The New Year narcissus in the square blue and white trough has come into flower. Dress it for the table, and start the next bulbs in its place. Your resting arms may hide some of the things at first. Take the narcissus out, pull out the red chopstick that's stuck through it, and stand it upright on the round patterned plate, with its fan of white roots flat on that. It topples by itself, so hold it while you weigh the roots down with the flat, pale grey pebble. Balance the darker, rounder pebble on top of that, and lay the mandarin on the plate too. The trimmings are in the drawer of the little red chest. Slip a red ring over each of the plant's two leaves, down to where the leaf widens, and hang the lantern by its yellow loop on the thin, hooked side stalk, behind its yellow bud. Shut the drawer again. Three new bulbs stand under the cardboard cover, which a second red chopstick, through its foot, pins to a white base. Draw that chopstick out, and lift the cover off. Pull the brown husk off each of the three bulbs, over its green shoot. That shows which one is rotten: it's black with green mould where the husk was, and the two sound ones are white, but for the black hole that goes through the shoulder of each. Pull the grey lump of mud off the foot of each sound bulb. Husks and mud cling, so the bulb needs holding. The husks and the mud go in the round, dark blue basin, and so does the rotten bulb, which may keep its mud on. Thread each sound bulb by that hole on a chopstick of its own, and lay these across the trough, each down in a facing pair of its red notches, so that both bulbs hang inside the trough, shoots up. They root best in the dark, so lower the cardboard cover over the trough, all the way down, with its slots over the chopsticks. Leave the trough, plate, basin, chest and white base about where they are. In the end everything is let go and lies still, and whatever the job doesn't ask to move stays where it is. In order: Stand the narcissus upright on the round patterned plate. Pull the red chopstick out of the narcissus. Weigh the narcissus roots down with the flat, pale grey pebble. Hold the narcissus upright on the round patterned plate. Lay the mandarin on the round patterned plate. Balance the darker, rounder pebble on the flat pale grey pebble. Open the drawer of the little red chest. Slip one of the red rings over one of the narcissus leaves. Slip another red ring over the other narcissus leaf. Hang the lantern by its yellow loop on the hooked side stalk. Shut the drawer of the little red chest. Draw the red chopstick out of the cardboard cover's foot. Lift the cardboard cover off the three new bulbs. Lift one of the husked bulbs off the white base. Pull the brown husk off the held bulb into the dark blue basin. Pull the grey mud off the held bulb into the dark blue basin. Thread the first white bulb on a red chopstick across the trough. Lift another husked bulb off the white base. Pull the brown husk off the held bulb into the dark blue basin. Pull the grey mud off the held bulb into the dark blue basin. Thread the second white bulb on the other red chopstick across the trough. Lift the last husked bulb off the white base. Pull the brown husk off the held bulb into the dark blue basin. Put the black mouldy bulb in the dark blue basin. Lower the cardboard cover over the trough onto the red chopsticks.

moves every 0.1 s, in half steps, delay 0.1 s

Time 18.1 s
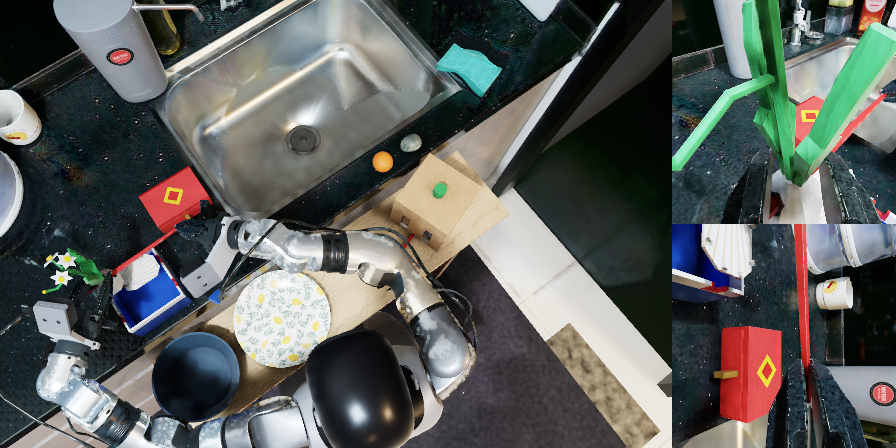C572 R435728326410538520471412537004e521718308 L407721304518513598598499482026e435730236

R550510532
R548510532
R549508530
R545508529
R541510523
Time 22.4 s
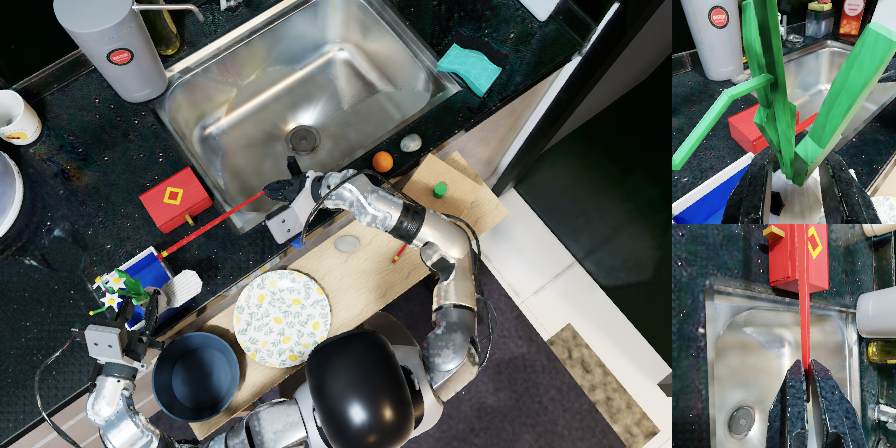C572 R469737343417553516463426556004e547721313 L428718296517512598599500483026e441740226

R537528498476508485497 L578534489
R527520497482506490497 L556526492
R528520499482506490497 L553534495494502500490
R531522496481506487497 L554546498494500498490
R537528498476508483497 L566558498494502498490
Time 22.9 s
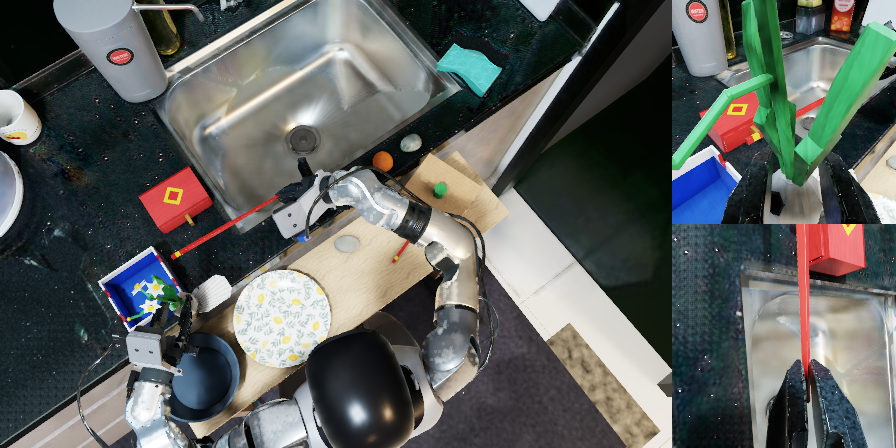C572 R476742342423563511459439567004e549721313 L442723294518512598598500482026e447748226

R527522501483506488497 L547544498e538522471
R528522499483506488497 L545548499494502500490e545518463
R534526501479508486497 L550552503
R540530499476510483497 L558562503498504499490
R530524500481508487497 L537546502
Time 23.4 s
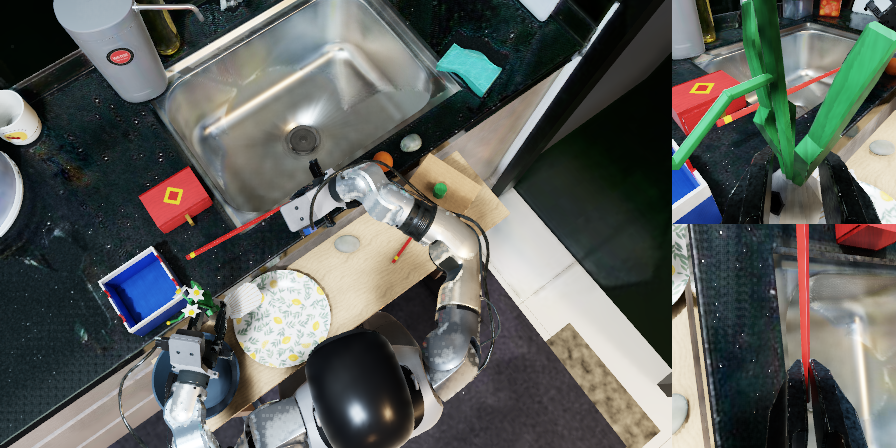C572 R482746342430572504457454577004e550720313 L453735294518516597598500482026e457752219

R530526500481506487497 L545542503504506501490
R534530499479506486497 L549538506513504500490
R539534499476508483497 L557560501506504500490
R530524500483508488497 L544540503506502500490e535502485
R523530502487506489497 L540546499
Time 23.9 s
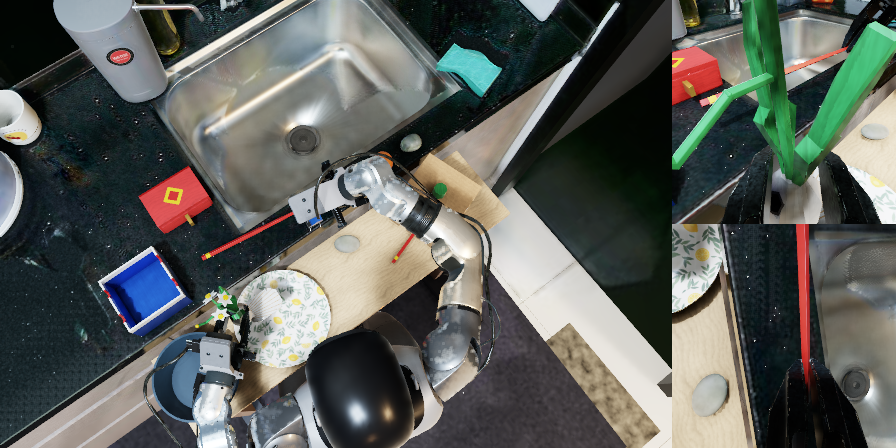C572 R489752341437578496457470585004e551720313 L462746294520514597598502480026e465746206

R517532500490504492497 L535550497501502496490
R516536502492504493497 L533556497
R513530500494502494497 L531550496
R508520501495502496497 L525536496
R506518500 L517530495
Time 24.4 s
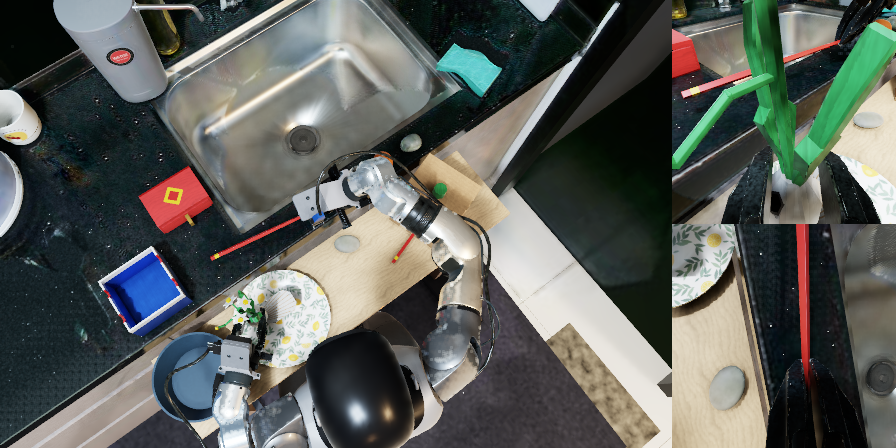C572 R491757341440580493458476587004e551722313 L466755295520513597598502480026e471748205

R506518500 L512528496e506496496
R504516501 L510528495e504496495
R504514501 L510524495
R502514501 L508522496
R504514501 L508522496
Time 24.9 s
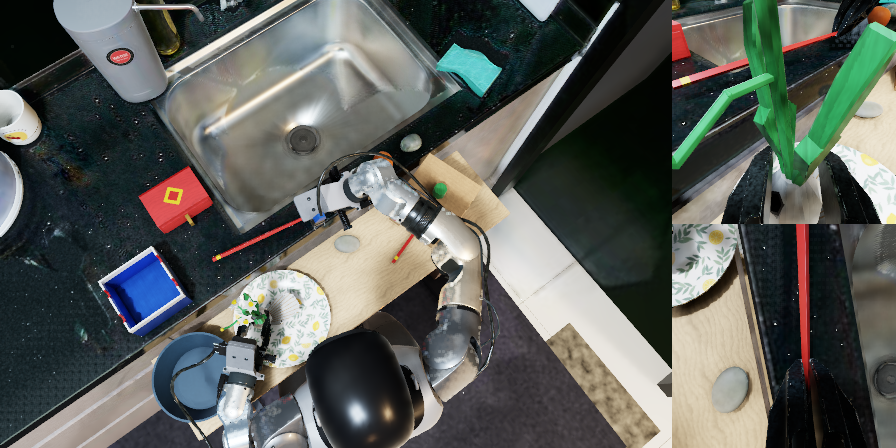C572 R491759341440580492458477588004e551723313 L467759294520514597598502479026e471748205

R502514501 L510522497
R504512501 L510518495
R504508501 L510510495
R504506501 L510506495
R504506501 L510504495
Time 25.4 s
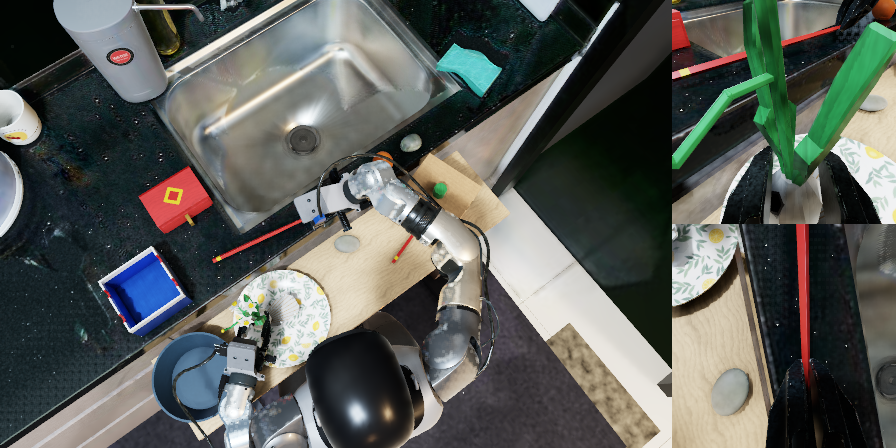C572 R491760340440579492458477588004e551723312 L467762294520514597598502479026e472749206

R504506501 L510504497
R504506501 L510504497
R504506501 L510504497
R504504501 L510504495
L510504495
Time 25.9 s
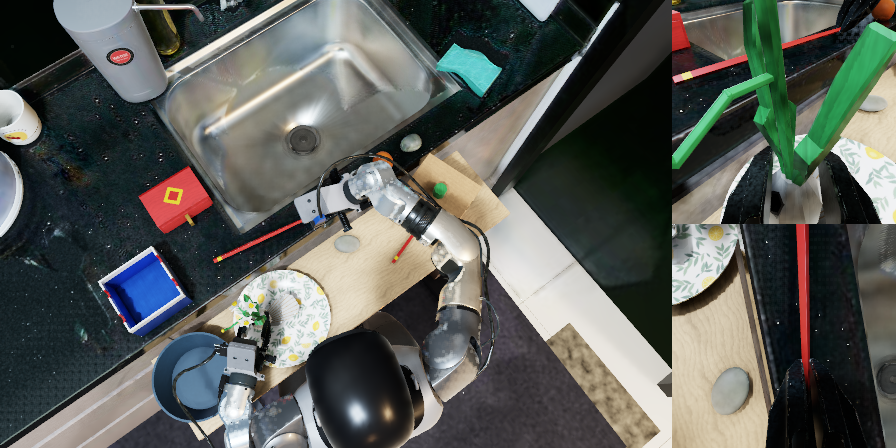C572 R492761341440580492458477588004e551723312 L467762294520513597598502479026e472749206

L510504495
L512504496
L510504495
L510504495
L510504497
L510504495
L510504495
L510504495
L510504497
L510504497
L510502497
L508502496
L508502496
L507500498
L507500498
L507500498
L507500498
R500500500500500500515 L507502498
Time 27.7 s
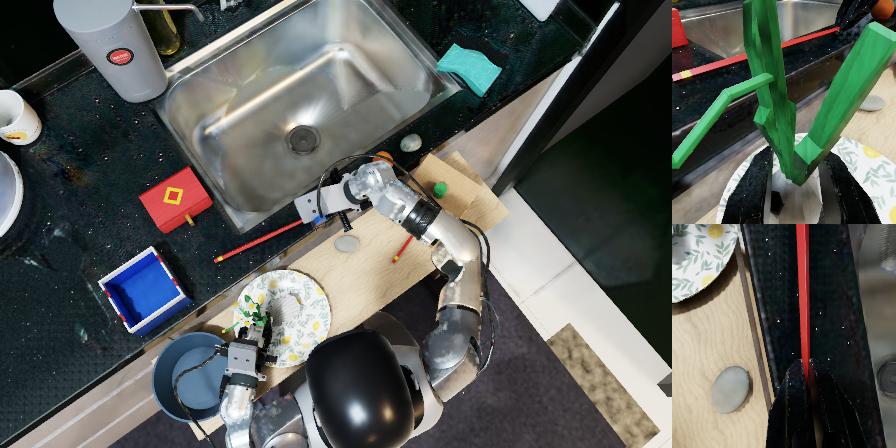C572 R492761341441580492458477588004e551723312 L467762294520513597598501479026e473748206

R500500500500500500515 L505502498
R498500499500500500511 L503502499
hold
hold
hold
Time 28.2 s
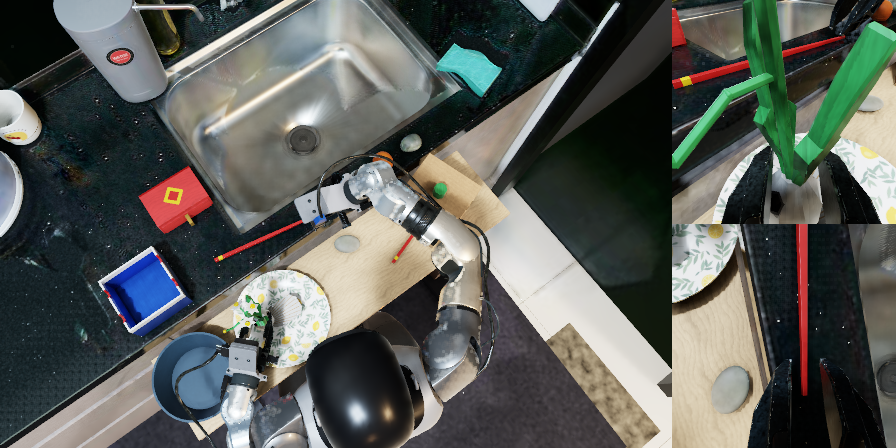C572 R492761341441580492458477588017e551723312 L468762294520514597598501479026e473748206

hold
hold
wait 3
L504502495
L506502489502498501490
L507500487
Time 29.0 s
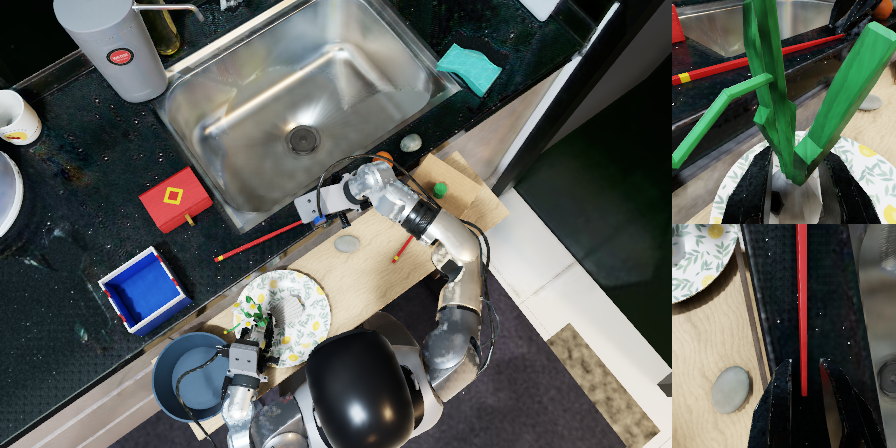C572 R492761341441580492458478588017e551723312 L469763293520514597598500480026e474748205

L507500487502496501490
L507502487
L506502489
L508498490504498501490
L508500488
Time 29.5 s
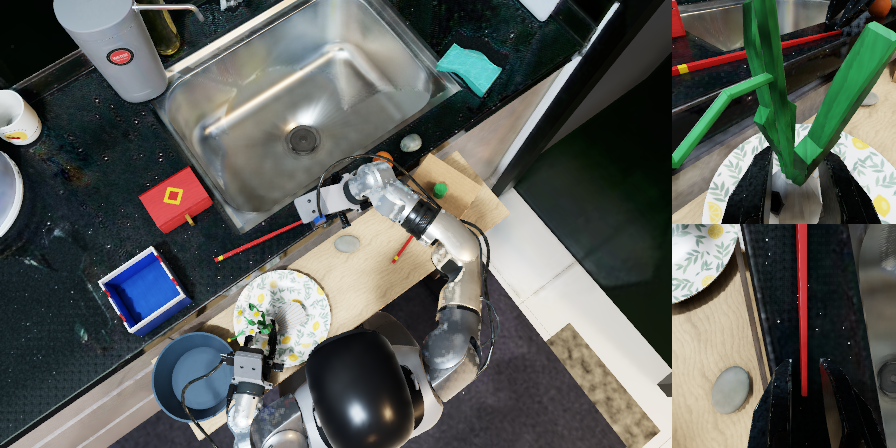C572 R492761341441580492458478588017e551723312 L470763290518513597598500482026e477746203

L507502487500496500490
L507502487
L509502486500496500490
L508500488
L508504490
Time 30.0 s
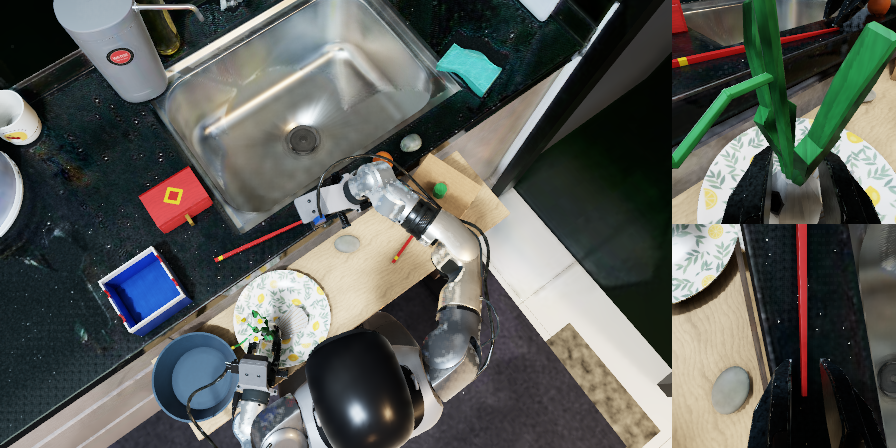C572 R492761341441580492458478588017e551723312 L472763287515514598599500485026e481744201

L506508489502498501490
L505508493
L504510495
L503510499
L503512499
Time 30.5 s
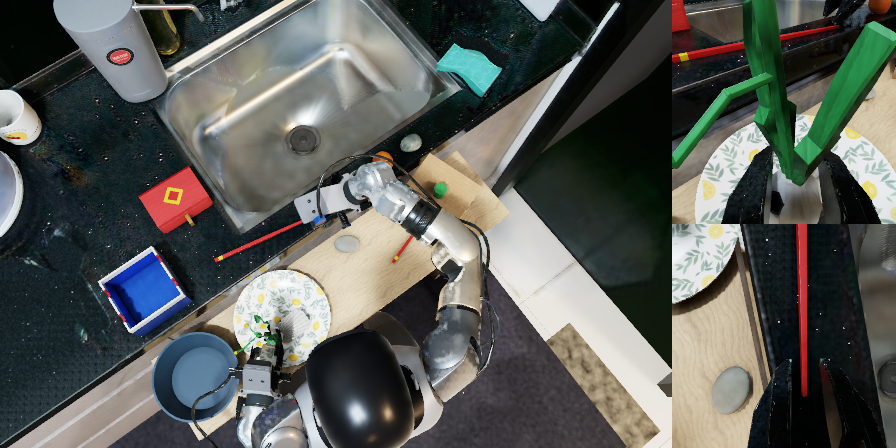C572 R492761341441580492458478588017e551723312 L472765286514513598599501486026e482743201

L502512501
L502512501
L502512501
L501512498
L501512498
